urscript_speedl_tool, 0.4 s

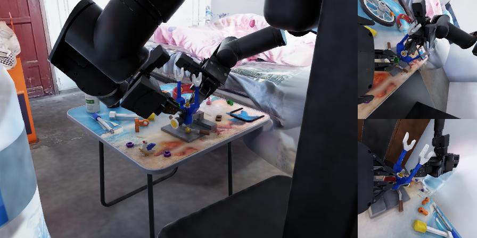R 48 381 978, -37 36 -86, -48 72 50, 16. L -18 357 900, 69 59 42, 29 31 -91, 16. Camera 461, 0 40 92, 100 0 0

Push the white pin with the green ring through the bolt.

speedl(in_tool([0.000, 0.000, 0.000, 0.00, 0.00, 0.00]), a=5) # right
rq_move(255) # right
speedl(in_tool([0.005, -0.010, 0.009, 0.19, 0.23, -0.33]), a=5) # left
rq_move(255) # left
